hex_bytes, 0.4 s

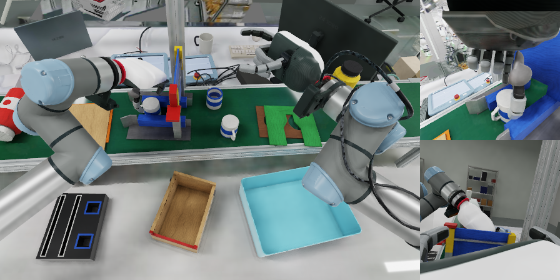R 113 370 530, -99 -15 6, 8 -15 99, 106, tips -28 55 215, -30 184 214, -33 93 138, -54 91 136, -77 93 132. L -160 569 537, 0 100 1, 52 -1 85, 74, tips 5 80 205, 6 175 204, 21 107 130, 41 110 127, 63 116 119. Camera 825, 4 83 56, 100 -5 0

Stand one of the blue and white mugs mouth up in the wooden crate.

8008008008008008000008008008008008008008008008008008008008008008008028098928008008004C7800800800800800800800800800800800800800800800
